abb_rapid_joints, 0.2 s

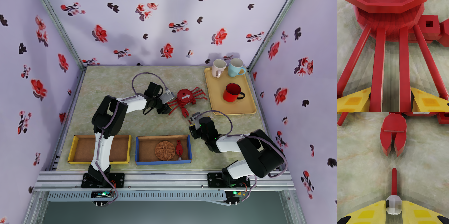R joints 29 82 17 26 3 1, 285 -153 21, 69 33 -65, 44 -90 2, 15. L joints -30 123 79 -9 23 26, 415 -11 20, 28 -61 -74, -90 -43 2, 33. Camera -174 2 949, 51 -1 -86, -1 -100 1
T_ROB_R: MoveAbsJ [29.2,82.3,16.6,25.5,2.9,1.1], vmax, fine, tool0;
T_ROB_R: g_MoveTo 15.5;
T_ROB_L: MoveAbsJ [-30.1,123.4,79.2,-9.2,22.7,26.1], vmax, fine, tool0;
T_ROB_L: g_MoveTo 32.8;

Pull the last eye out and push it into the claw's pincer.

T_ROB_R: MoveAbsJ [29.5,81.2,15.9,28.2,3.2,2.1], vmax, fine, tool0;
T_ROB_R: g_MoveTo 10.3;
T_ROB_L: MoveAbsJ [-30.2,123.9,80.7,-7.7,22.9,25.8], vmax, fine, tool0;
T_ROB_L: g_MoveTo 26.4;
